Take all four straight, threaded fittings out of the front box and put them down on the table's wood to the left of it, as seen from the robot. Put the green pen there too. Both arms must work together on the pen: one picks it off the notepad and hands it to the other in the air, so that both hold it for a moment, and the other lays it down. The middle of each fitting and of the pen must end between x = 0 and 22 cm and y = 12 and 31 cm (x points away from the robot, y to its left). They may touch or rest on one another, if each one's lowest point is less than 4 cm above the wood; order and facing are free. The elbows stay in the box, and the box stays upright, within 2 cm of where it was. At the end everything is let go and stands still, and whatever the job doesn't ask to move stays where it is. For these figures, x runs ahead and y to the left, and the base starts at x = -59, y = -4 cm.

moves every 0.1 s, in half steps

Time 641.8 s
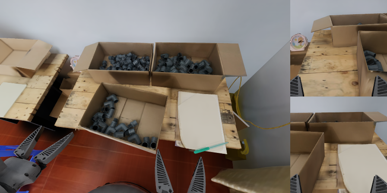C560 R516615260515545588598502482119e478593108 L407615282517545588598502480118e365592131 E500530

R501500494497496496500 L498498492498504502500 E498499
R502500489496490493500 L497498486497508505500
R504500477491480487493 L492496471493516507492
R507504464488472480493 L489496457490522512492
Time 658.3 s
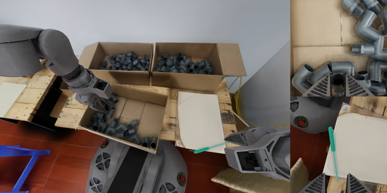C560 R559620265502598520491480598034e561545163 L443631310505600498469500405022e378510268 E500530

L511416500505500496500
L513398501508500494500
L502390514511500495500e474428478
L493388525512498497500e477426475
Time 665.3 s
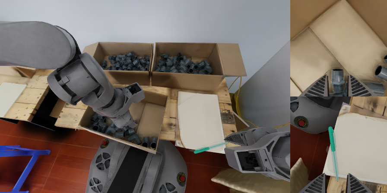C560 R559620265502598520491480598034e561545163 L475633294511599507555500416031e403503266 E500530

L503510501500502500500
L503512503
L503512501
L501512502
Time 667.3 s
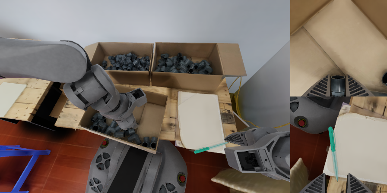C560 R559620265502598520491480598034e561545163 L477641294511599507554500416023e406509266 E500530

L497500499500500500495
L500500500500500500495
L500500500500502500495
L500500500500502500505
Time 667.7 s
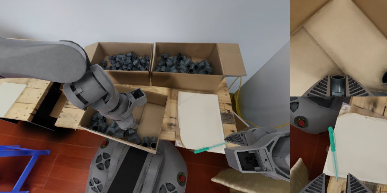C560 R559620265502598520491480598034e561545163 L477641294511599507553500416023e406508266 E500530

hold
hold
L500492500
L503484501
L506460504
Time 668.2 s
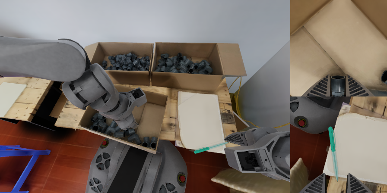C560 R559620265502598520491480598034e561545163 L476639294511599507553500415023e405507266 E500530

L509438507504500498500
L505412511507500495500
L496394512508500492500
L475390528510498494500
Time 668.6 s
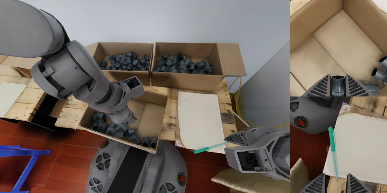C560 R559620265502598520491480598034e561545163 L477625295513599510553501415023e401499265 E500530

L458396539510498494500
L435420553508500494500e412470496
L418444562507500495500e410486496
L399474566
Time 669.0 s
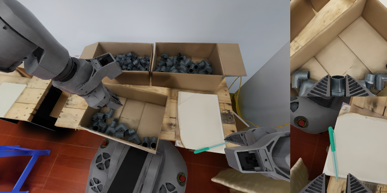C560 R559620265502598520491480598034e561545163 L462609307517597516553505415023e383492264 E500530

L397486569
L397494569
L393500566
L394500563
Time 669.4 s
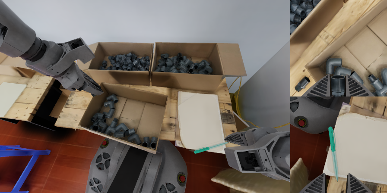C560 R559620265502598520491480598034e561545163 L444608320517597517553505415023e371494263 E500530

L395500565e464492487
L399502564e475488487
L410490576
L416512569499498498500
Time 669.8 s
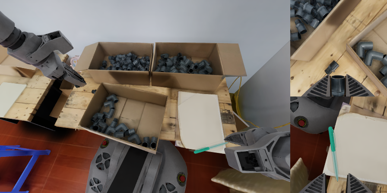C560 R559620265502598520491480598034e561545163 L419611334516598515553504416023e365494262 E500530

L420534562
L443566545494500502500
L459592532493500505500
L481604517492500506500
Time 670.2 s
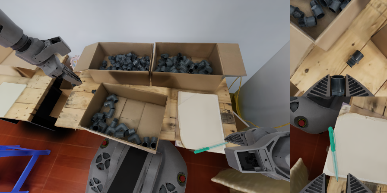C560 R559620265502598520491480598034e561545163 L408624343514598512554502416023e371501265 E500530

L491608504492500506500
L497590499493502505500
L498568496495502504500
L501540497e510530504
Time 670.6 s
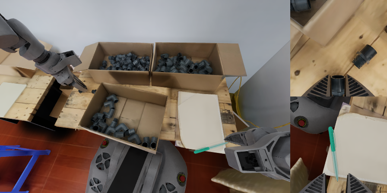C560 R559620265502598520491480598034e561545163 L407640344511599508554501416023e380512269 E500530

L501520497e498518501
L495512493
L495504498
hold
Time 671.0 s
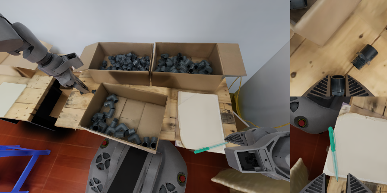C560 R559620265502598520491480598034e561545163 L407642343511599508554501416023e380514269 E500530

hold
hold
hold
L500498500500500500514
L500498500500500500509
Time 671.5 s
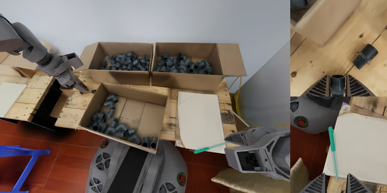C560 R559620265502598520491480598034e561545163 L407642343511599508554500416029e380514269 E500530

hold
hold
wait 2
L500484500
L502470499
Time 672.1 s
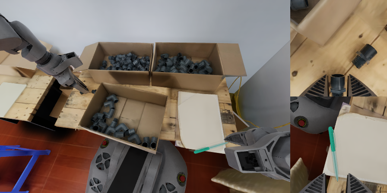C560 R559620265502598520491480598034e561545163 L407640343511599508554500416031e379512269 E500530

L500436496
L500410494
L508390488502496499500
L516384480504494498500
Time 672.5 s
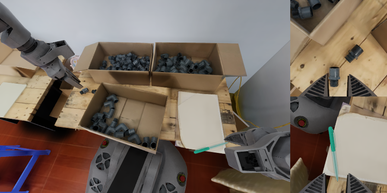C560 R559620265502598520491480598034e561545163 L408623340511599508555501417031e374502266 E500530

L538400460503488497500
L555418445503484497500
L562454425503480497500
L566480414503476497500
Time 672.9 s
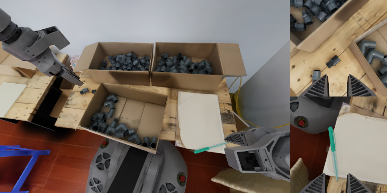C560 R559620265502598520491480598034e561545163 L420608331513598512564501423031e366495262 E500530

L574500396501472497500
L591498384501468497500e488474486
L605496376503462497500e496462484
L611490371504456498500e507458486
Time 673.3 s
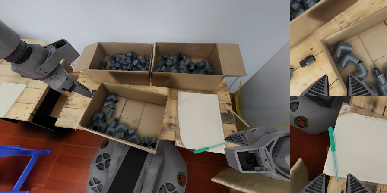C560 R559620265502598520491480598034e561545163 L435609316515598515574499433031e365494261 E500530

L600508376502454499500e526464494
L586530389499456503500e546474502
L562554431498466505500
L546574466495476504500
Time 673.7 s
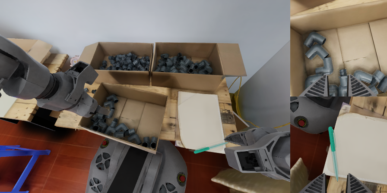C560 R559620265502598520491480598034e561545163 L451616299510598518589499454031e373491262 E500530

L525586481492482506500
L510588492492484506500e570526517
L501566497493490505500e556514509
L506534504497494503500
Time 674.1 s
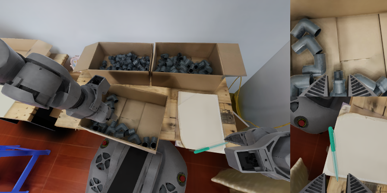C560 R559620265502598520491480598034e561545163 L453630298506599514593500462031e383495265 E500530

L504518498
L498510496
L498506496
L498504496
L498504496
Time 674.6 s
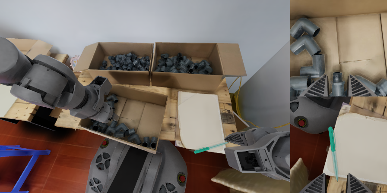C560 R559620265502598520491480598034e561545163 L454632298505599514593501463031e385496266 E500530

L497504497
L497502499
hold
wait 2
L499504498
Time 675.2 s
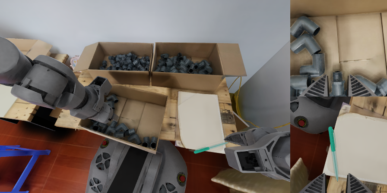C560 R559620265502598520491480598034e561545163 L453632298505599513593500464031e385497266 E500530

L499506498
L498510501
L498512501500498500500
L501510502e513496499
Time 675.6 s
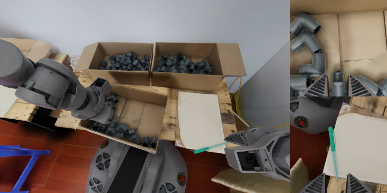C560 R559620265502598520491480598034e561545163 L453635298504599513594501465031e386497266 E500530

L501510502e514496498
L507506506502498499500
L504508505
L502508499
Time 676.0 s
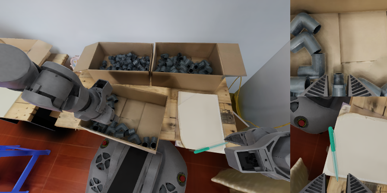C560 R559620265502598520491480598034e561545163 L453636298504599513594501466031e388498266 E500530

L502508499
L503510501
L502514504
L502510504
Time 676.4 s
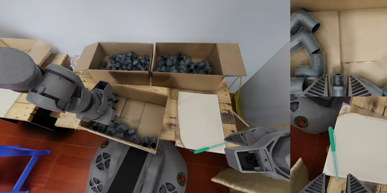C560 R559620265502598520491480598034e561545163 L453638298504599513594501467031e388499266 E500530

L502510504
L502510504
L502510504
L502508504
